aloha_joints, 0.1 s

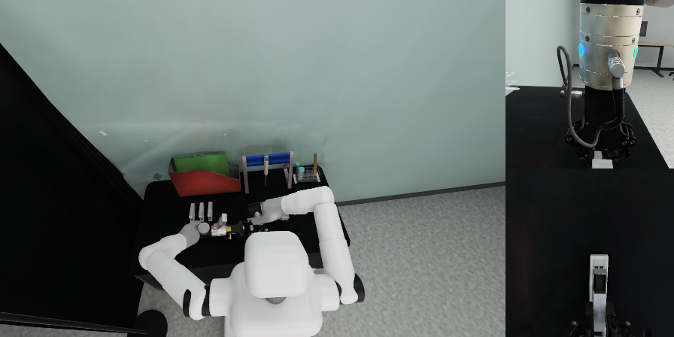R joints 101 2 -129 -83 -111 -56 -30, 377 -20 58, 1 -15 -99, -100 -5 -1, 12. L joints -60 47 108 -74 -67 -38 -42, 378 50 88, 7 -98 -18, -100 -7 0, 32. Camera -119 52 1247, 62 -3 -79, -7 -100 -2
[-1.040, 0.820, 1.880, -1.298, -1.164, -0.667, -0.738, 0.46, 1.761, 0.029, -2.247, -1.444, -1.934, -0.986, -0.522, 0.17]

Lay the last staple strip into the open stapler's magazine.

[-1.040, 0.820, 1.880, -1.298, -1.164, -0.667, -0.738, 0.46, 1.744, 0.029, -2.252, -1.437, -1.937, -0.981, -0.514, 0.11]
